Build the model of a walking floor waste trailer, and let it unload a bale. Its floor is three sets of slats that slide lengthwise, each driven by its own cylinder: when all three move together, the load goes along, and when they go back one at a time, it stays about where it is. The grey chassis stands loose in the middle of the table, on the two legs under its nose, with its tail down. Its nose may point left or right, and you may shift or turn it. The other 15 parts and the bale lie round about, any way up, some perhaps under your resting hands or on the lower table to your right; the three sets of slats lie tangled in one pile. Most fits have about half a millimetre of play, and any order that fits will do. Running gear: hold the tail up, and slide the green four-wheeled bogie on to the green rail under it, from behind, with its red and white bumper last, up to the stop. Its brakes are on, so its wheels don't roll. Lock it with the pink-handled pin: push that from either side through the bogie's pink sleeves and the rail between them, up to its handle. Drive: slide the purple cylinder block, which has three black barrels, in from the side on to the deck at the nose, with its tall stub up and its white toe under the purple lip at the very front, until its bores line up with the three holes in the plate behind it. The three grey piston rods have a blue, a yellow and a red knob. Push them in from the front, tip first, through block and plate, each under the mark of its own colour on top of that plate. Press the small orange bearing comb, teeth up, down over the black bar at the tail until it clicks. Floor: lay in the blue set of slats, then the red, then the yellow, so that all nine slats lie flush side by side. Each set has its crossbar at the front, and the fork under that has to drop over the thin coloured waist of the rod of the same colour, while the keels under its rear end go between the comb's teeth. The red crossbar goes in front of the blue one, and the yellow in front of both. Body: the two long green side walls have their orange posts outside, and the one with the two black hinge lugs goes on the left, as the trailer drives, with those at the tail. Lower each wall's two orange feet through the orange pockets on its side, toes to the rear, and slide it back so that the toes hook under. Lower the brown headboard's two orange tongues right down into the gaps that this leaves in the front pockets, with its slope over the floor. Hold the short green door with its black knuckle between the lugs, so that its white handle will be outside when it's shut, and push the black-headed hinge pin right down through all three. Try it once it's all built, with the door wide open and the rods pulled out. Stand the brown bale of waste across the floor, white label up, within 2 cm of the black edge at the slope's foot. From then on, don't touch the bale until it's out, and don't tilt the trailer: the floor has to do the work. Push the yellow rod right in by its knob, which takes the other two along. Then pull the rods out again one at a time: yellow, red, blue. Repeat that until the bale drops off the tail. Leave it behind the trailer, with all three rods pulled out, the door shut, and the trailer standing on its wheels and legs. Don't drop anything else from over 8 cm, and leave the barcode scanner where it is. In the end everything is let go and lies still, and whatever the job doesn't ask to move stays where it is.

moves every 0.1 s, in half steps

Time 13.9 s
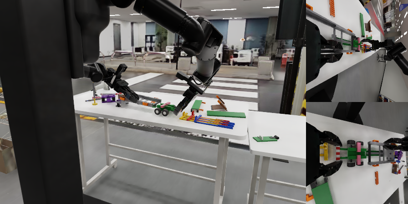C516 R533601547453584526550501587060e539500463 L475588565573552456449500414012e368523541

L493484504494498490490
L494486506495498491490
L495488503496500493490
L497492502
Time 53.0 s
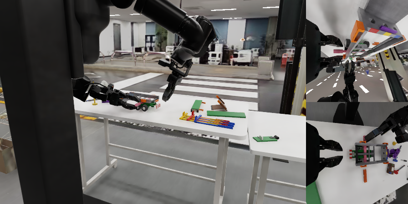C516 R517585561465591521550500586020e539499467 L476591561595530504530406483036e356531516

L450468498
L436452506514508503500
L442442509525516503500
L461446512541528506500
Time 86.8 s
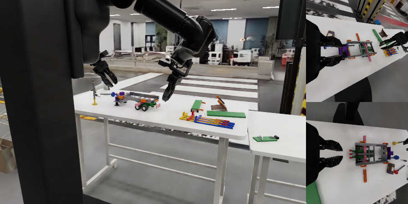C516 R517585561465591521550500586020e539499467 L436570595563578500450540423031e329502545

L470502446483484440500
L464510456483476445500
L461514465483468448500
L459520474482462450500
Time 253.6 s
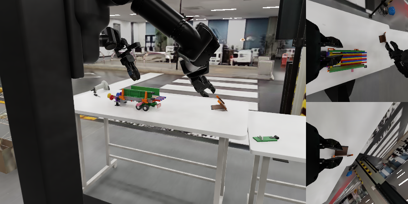C516 R587579570558552563576438481026e535506456 L473563602544587477454500411029e378497565

R574540511480498467500
R558534514489500481500
R541532515497500495500
R524516509
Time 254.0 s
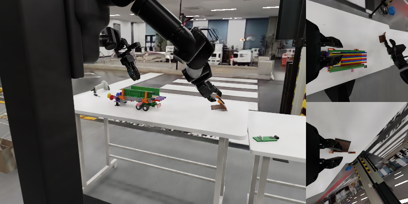C516 R598585573563550560569429486026e532508466 L473563602544587477454500411029e378497565

R510506501
R498500504
R496498505
R498498504
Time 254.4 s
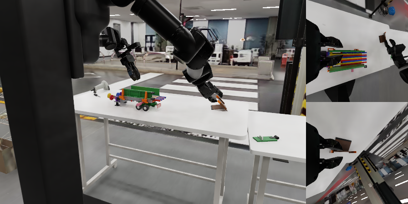C516 R599585573563549559569429486026e532508467 L473563602544587477454500411029e378497565

hold
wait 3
R506514506498502501500
R513530513
R519534519
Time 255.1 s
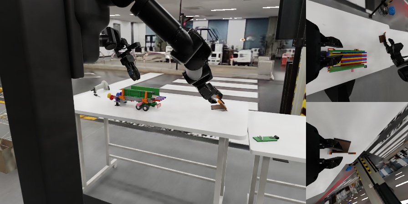C516 R600589575563550559569429486026e530509472 L473563602544587477454500411029e378497565

R525532515
R522522510
R516514504
R510506501499502498473
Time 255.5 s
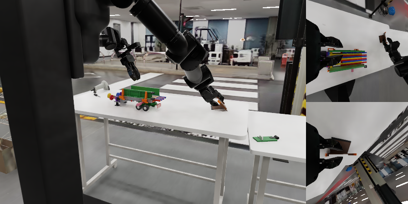C516 R603593577563550559569429486023e526510480 L473563602544587477454500411029e378497565

R504502500499502498473
R500500500500502500482
hold
hold
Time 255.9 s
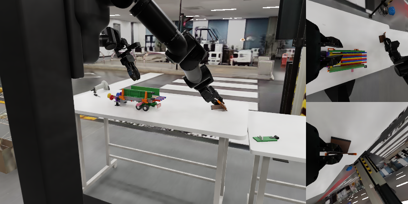C516 R603593577564550558569429486005e526510481 L473563602544587477454500411029e378497565

hold
R502496499
R500490500
R502470499
R503454501
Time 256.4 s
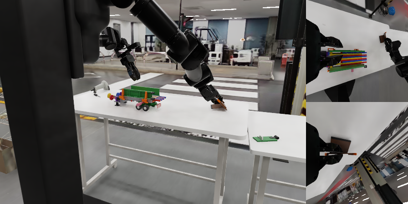C516 R603590577564551557569429486005e528509478 L473563602544587477454500411029e378497565

R504444502
R499446505
R500466504
R500484504
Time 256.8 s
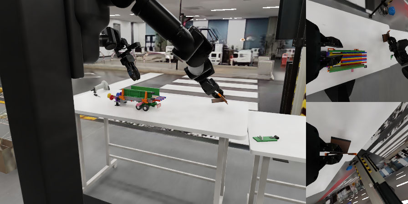C516 R603582577564550558569429486005e532507473 L473563602544587477454500411029e378497565

hold
hold
R502496499
R502496499
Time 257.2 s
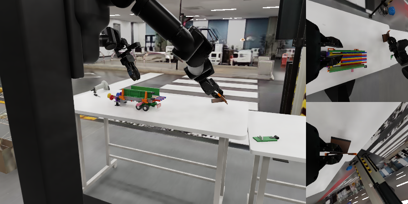C516 R603582577564550558569429486005e532507472 L473563602544587477454500411029e377497565

hold
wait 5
R484478500501498502496 L491488505509502495500
R467454503500498504496 L482476513518504491500
R432440515505496527496 L476484522538506482500
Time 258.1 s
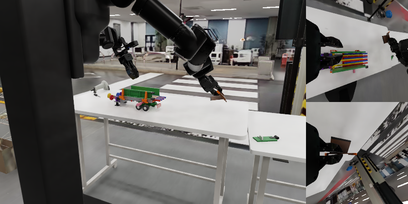C516 R598577577561554558573433486005e535505468 L471560605548586486453512412029e370498565

R405442524511492549496 L482496520552508474500
R396444525512490558496 L473498505554510473500
R396452520511492561496 L472488496556512473500
R390458519510492564496 L468476486557514475500
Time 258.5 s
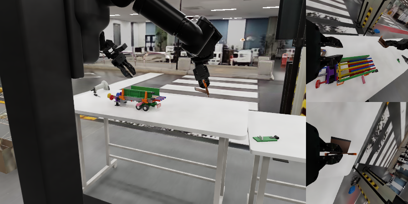C516 R576568581531570565595470487005e539500462 L465558609564575517455554429029e349501558

R394462517510494564496 L467472473556516476500
R394468514510496564496e492510495 L471468459557518478500
R393472515510496564496e487518501 L471470447554520482500
R390478515510498567496 L489478439545520485500
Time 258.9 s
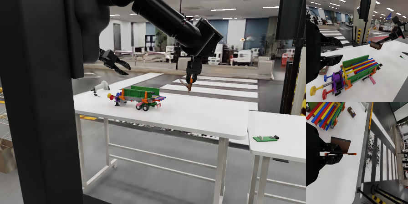C516 R553562584494571570598517490005e538501462 L459550604577553535459584464029e333499551

R395480512509500565496 L498484443539520488500
R397484508507502566496 L521500464524514493500
R397486508507502566496 L532518490509506499500e524528497
R403488509505504567496 L525512503e522524498
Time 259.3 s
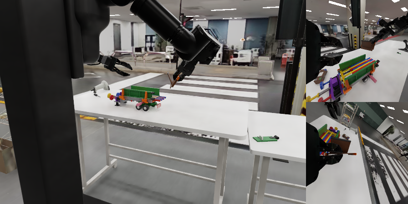C516 R532558586464557574579561491005e534507463 L463550598582544536460590480029e331501548

R403490509505506567496 L507506503
R406492507503510568496 L498502504
R410496505501512567496
R416500504500514566496
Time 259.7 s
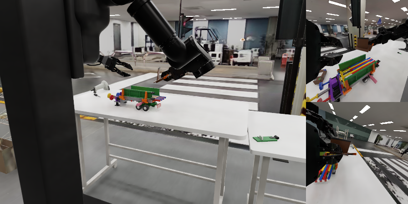C516 R513556587447534578541590489005e525515464 L464550599582544536460590480029e332502548

R419500504500516566496
R420502503495520566496
R425502503492522565496
R428504501492524561496
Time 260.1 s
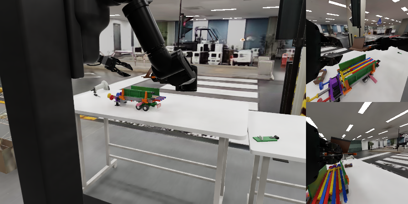C516 R497555588448512585495598483005e510525462 L464551599582545536460590480029e332502548

R432506499490526557496
R432500496490522550496
R435498492491518540496
R444492492494512522496
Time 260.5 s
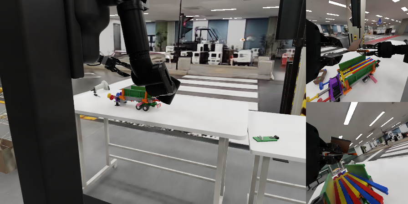C516 R486556588458504591464591480005e494532456 L464551599582545536460590480029e332502548

R446488488498504508496e484502458
R470488492e512496474
R481498495
R493500500
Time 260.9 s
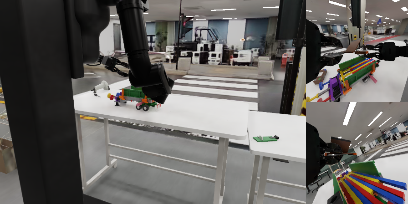C516 R479555586460504591461590479005e492532450 L464551599582545536460590480029e332502548

hold
hold
hold
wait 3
L510508505499500498500
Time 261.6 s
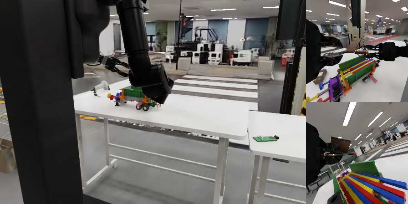C516 R479555586460504591461590479005e492532450 L464551599582544536460590480029e333502548

L521516511496500498500
L521516511
L516512511
L514510508
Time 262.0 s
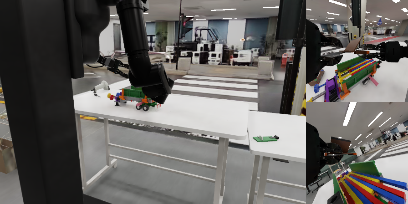C516 R479555587460503591461590479005e492532450 L468554601582544535461590479029e337504549

L513506506
L513506506
L512504504
L511506503
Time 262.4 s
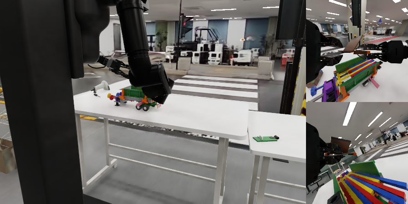C516 R479555587460503591461590479005e492532450 L470555602582544535461590479029e339506550

L512506504
L508504502
L504500502500502500470
L500498500500502500470
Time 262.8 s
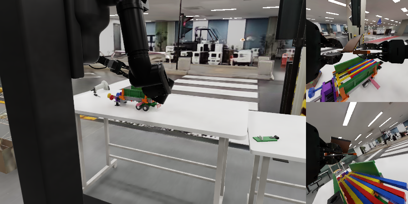C516 R479555587460503591461590479005e492532450 L471556602583544535461590479013e340506550

L500498500500500500479
hold
hold
hold
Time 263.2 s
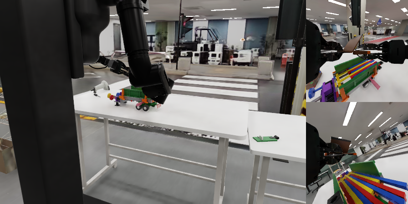C516 R479555587460503591461590479005e492532450 L471556602583544535461590479004e340506550

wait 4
R500500500500500500516
R500500500500500500516
R500500500500500500513
R500500500500500500506
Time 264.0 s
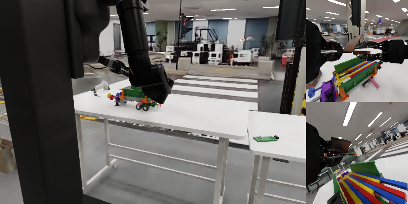C516 R479555587460503591461590480018e492532450 L471556602583545535461589479004e340506550

hold
hold
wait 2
R510500478
R518500456
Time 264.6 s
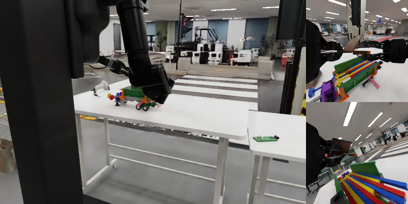C516 R480554584460503591460590480019e492532449 L471556602583545535461589479004e340506550

R518504464
R514502468e531488465
R514498468e535484465
R512508465
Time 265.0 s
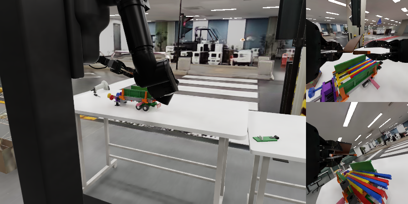C516 R484554578460503592461590480019e497530442 L471556602583545535461589479004e340506550

R504504472
R503502482
R506500487
R505500485
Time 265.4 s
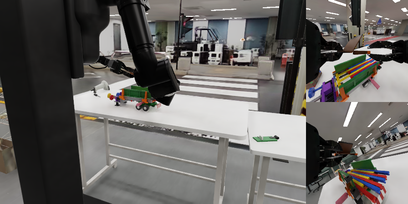C516 R484554574460503591460590480019e498529439 L471556602583545535461589479004e340506550

R509502483
R507502484e514492485
R507500484e514492485
R503504486
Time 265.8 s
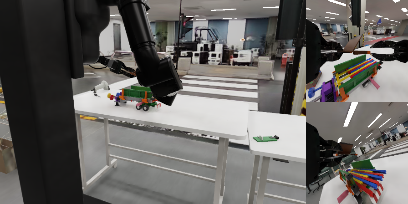C516 R486554572460503592461590480019e500528437 L471556602583545535461589479004e340506550

R499504491
R501502495
R501502497
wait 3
L484478496503502505496
